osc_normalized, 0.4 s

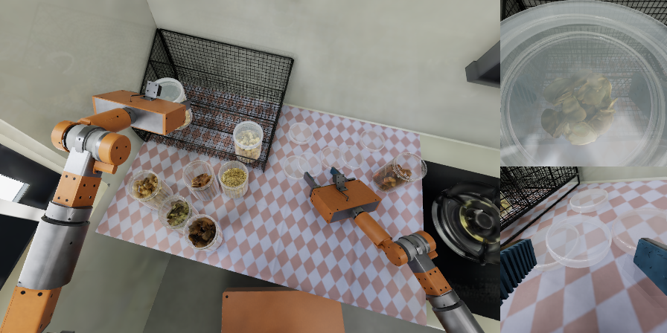R 656 -69 41, 83 31 -47, 25 -95 -20, 88. L 797 359 221, 74 -23 -63, -29 -96 0, 82. Camera 406 163 704, 39 -2 -92, -2 -100 1

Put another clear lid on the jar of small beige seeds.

[0.000, 0.000, 0.000, 0.000, 0.000, 0.000, -1.00, 0.021, 0.044, -0.171, 0.000, 0.001, 0.008, -0.75]
